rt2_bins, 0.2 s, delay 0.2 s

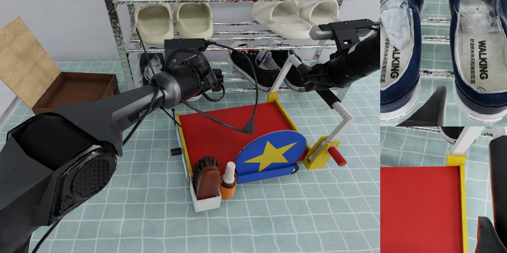R 450 -240 205, 56 10 -82, 19 -98 1, 26. L 542 38 153, 78 2 -63, 1 -100 -2, 91. Camera 6 48 538, 69 0 -72, -1 -100 -1

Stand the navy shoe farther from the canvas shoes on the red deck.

0 128 128 128 128 128 128 189 135 129 123 127 129 128 25
